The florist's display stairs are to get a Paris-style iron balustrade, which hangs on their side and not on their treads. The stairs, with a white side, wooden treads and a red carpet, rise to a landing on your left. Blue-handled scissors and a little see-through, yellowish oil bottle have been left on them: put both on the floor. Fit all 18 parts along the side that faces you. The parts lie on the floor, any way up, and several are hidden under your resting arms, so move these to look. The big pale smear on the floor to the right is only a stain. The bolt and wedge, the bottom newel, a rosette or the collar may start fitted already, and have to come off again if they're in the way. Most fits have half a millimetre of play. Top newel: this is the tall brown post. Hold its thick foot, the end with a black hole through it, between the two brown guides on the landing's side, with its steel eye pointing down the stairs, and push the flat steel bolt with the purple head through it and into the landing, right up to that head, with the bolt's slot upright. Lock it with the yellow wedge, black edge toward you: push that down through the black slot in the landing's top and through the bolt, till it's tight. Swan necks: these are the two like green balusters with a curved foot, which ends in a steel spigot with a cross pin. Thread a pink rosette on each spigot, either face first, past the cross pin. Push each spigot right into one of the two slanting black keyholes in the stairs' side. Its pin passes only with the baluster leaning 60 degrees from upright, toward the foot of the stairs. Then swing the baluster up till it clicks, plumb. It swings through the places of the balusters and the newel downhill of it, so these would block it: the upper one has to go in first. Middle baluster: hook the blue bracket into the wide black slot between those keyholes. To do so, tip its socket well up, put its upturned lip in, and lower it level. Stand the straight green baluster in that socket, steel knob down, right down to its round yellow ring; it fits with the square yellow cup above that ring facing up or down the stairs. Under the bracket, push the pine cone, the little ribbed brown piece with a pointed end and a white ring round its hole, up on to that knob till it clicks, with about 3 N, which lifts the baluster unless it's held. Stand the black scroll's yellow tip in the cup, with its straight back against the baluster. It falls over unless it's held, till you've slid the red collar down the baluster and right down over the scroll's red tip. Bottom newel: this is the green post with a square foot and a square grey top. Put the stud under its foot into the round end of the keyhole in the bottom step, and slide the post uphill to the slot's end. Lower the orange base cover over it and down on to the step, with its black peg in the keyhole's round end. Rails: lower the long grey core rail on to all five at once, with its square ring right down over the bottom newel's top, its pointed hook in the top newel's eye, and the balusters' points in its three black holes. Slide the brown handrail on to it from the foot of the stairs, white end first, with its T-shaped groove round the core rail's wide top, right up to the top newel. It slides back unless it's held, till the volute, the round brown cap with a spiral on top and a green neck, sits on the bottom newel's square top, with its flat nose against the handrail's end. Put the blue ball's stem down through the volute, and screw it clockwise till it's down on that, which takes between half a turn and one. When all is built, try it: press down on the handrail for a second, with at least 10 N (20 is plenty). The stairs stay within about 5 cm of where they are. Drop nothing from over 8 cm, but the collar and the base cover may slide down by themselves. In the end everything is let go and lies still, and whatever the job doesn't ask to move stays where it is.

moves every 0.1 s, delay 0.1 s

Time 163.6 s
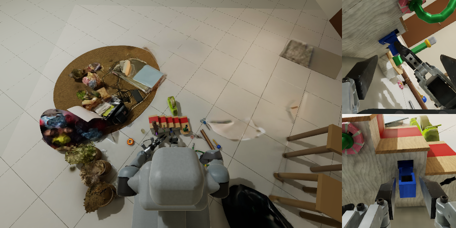C566 R503838353482524595598499519032e585758274 L491838343574492566528413459079e428766246

R505496473e515504473
R504498484
R502499495
hold
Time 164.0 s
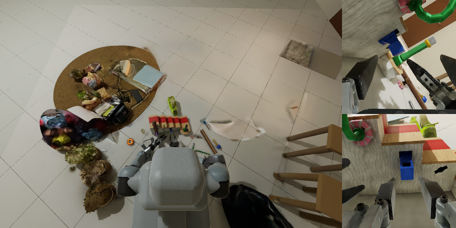C566 R504837346481525595598499519032e588759268 L491838343574492566528413459079e428766246

hold
hold
R521500491490510507513
R541501481481520515513
